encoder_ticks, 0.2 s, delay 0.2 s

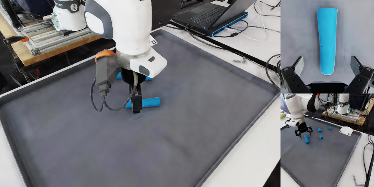R joints -32 40 23 -110 -26 146 -49, 609 -94 20, 0 0 -100, 84 -55 0, 87. Camera 926 -347 478, -53 46 -71, 65 76 1
1687,2499,2311,797,1753,3712,1493,87

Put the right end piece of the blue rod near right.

1691,2504,2310,804,1755,3710,1495,87
